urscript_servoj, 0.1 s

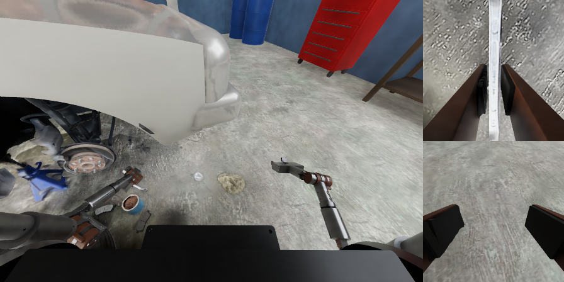R joints -101 79 112 -98 25 46 -11, 657 -451 187, 72 2 -69, 1 -100 -2, 72. L joints -96 -80 104 -60 11 65 -97, 581 567 22, 14 35 -93, 92 -39 0, 14. Torso joints 19. Base. Head 0 48. Camera 153 0 969, 67 0 -74, 0 -100 1
servoj([-1.7628, 1.3749, 1.9513, -1.7103, 0.4315, 0.8064, -0.1843]) # right
rq_move(0) # right
servoj([-1.6739, -1.4028, 1.8151, -1.0533, 0.1911, 1.1296, -1.6970]) # left
rq_move(204) # left
set_torso([0.019])
set_base([0.000, 0.000, 0.0000])
set_head([0.0001, 0.8456])

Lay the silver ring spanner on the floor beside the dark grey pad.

rq_move(253) # left
set_base([0.000, 0.000, -0.0005])
